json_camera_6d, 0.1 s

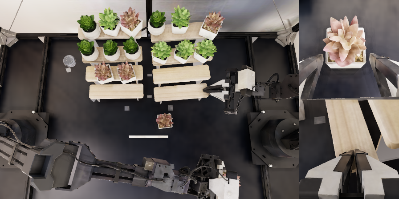R 205 -33 667, -86 -1 50, 14 -97 22, 0. L 248 269 623, 76 23 61, -12 97 -22, 57. Camera 713, 0 -21 -98
{"right": {"position": [0.205, -0.033, 0.667], "rotation": [-0.486, -0.254, -0.836, 0.135, -0.967, 0.216], "gripper": 0.000}, "left": {"position": [0.248, 0.269, 0.623], "rotation": [0.639, -0.094, -0.763, -0.117, 0.969, -0.217], "gripper": 0.057}}

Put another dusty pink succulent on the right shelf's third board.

{"right": {"position": [0.207, -0.030, 0.671], "rotation": [-0.504, -0.253, -0.826, 0.129, -0.967, 0.218], "gripper": 0.000}, "left": {"position": [0.258, 0.273, 0.641], "rotation": [0.641, -0.094, -0.762, -0.115, 0.969, -0.217], "gripper": 0.058}}
